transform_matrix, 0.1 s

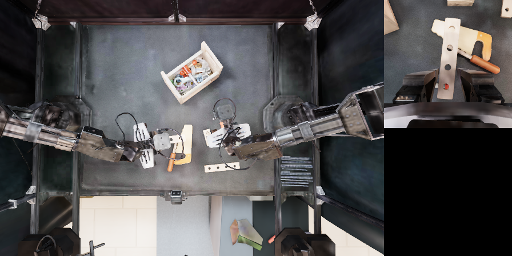R -41 -180 75, 32 10 -94, -29 96 1, 42. L -91 65 84, 10 -40 -91, -97 -24 0, 30. Camera -65 -60 817, 4 0 -100, 0 -100 0
right matrix: -0.904 -0.288 0.317 -0.041 -0.270 0.958 0.100 -0.180 -0.332 0.005 -0.943 0.075; gripper: 0.042
left matrix: 0.221 -0.970 0.100 -0.091 -0.882 -0.243 -0.404 0.065 0.416 0.001 -0.909 0.084; gripper: 0.030

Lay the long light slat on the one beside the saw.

right matrix: -0.908 -0.283 0.310 -0.040 -0.262 0.959 0.109 -0.174 -0.328 0.018 -0.945 0.071; gripper: 0.043
left matrix: 0.206 -0.974 0.094 -0.095 -0.882 -0.226 -0.414 0.064 0.425 0.003 -0.905 0.090; gripper: 0.014
